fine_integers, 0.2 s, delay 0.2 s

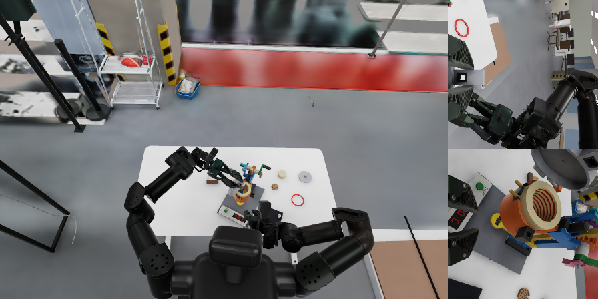R 347 -105 172, 67 20 -71, 12 -98 -16, 24. L 428 -48 320, -42 -86 -30, -90 44 0, 22. Camera -109 45 1399, 56 -1 -83, 2 -100 2
34720,-10527,17176,-27371,-828,-10865,2437,42751,-4751,31992,10278,-16533,7609,2193

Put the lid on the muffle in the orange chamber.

34698,-10516,17160,-27362,-837,-10859,2433,43499,-5096,31972,10128,-16578,7623,0
